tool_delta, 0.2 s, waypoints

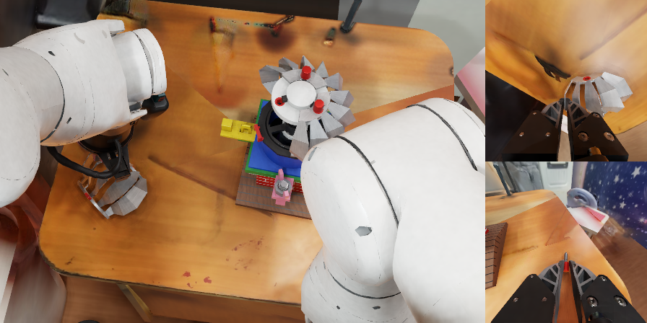R 211 911 261, 37 68 63, 86 0 -50, 10. L -207 883 390, -24 97 4, 39 13 -91, 1. Camera 924, 0 92 39, 100 0 0

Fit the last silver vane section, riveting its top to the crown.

R513499490500499501490 L501498485500502500499
